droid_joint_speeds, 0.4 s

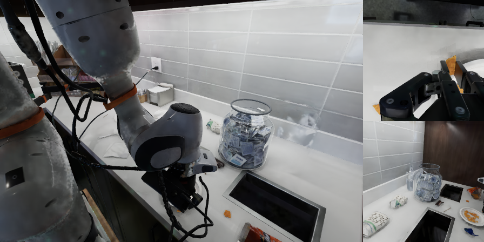R joints -7 -9 -12 -173 -5 164 -19, 283 -85 38, -2 1 -100, -8 100 1, 16. Camera 26 -349 550, 61 63 -48, 72 -70 -1

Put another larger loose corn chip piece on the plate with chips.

[0.02, 0.00, -0.02, 0.00, -0.02, 0.00, 0.01, 0.81]
